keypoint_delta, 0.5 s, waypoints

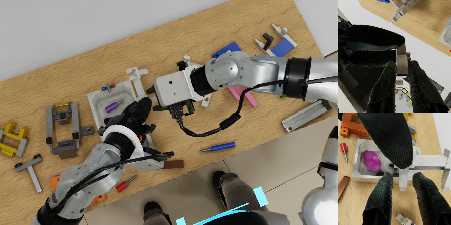R -27 762 232, -77 63 -11, -32 -23 92, 23. L -51 743 215, 32 53 79, -77 63 -11, 11. Camera 951, 0 97 26, 100 0 0

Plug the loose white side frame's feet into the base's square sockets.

R512490502502502495499500504 L500500500509493501491507499
